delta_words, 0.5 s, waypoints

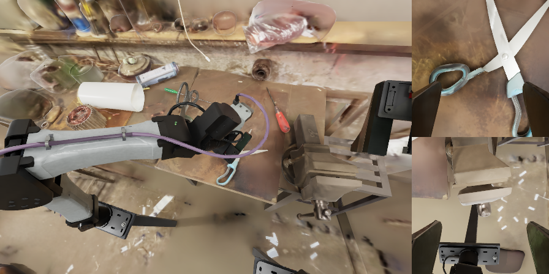R 270 289 117, 12 88 46, 96 1 -26, 87. L 3 482 251, 46 73 51, 67 9 -74, 82. Camera 590, -12 86 49, 99 14 0

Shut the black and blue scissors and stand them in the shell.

R right 0 L right 6 down 32 near 26 tipnear 13 cw 8 tipleft 13 open 1
